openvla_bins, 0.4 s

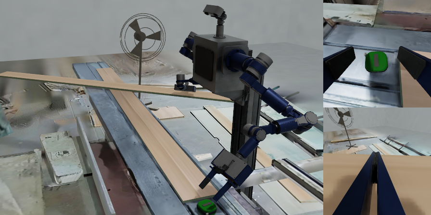R 220 -147 2811, 28 2 96, 95 11 -28, 0. L 187 329 1351, -68 72 -11, -46 -31 83, 86. Camera 865, 0 -94 -34

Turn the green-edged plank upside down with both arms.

115 138 99 125 124 128 0 128 128 128 128 128 128 255
